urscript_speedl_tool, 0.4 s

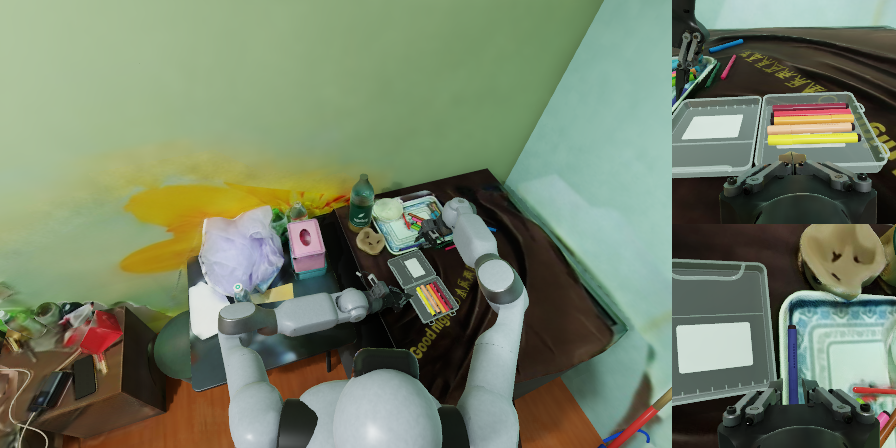R 332 1151 804, -26 94 24, -30 -31 90, 22. L 285 1163 579, 79 51 35, 40 1 -92, 1. Camera 1187, 0 78 62, 100 0 0

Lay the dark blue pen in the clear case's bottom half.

speedl(in_tool([-0.003, 0.014, 0.036, -0.01, 0.00, 0.00]), a=5) # right
rq_move(190) # right
speedl(in_tool([0.000, 0.000, 0.000, 0.00, 0.00, 0.00]), a=5) # left
rq_move(250) # left
